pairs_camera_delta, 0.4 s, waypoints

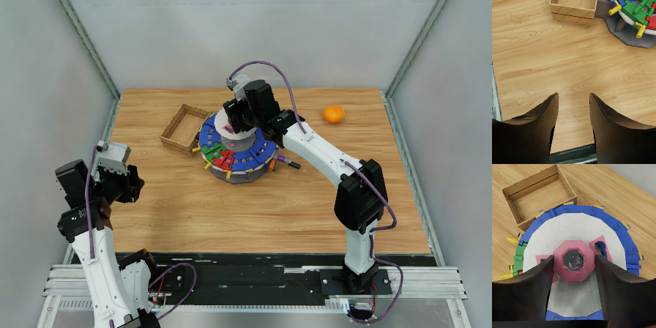R -29 -145 920, -54 -33 78, 78 -56 30, 50. L -311 46 817, 21 -44 87, 97 21 -13, 39. Camera 941, -2 -50 -86

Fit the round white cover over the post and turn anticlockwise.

R: position x=+1 y=+1 z=+5 rotation rx=-0.2 ry=-0.2 rz=+0.1 grip=-16 | L: position x=+0 y=+0 z=+0 rotation rx=+0.0 ry=+0.0 rz=+0.0 grip=+1
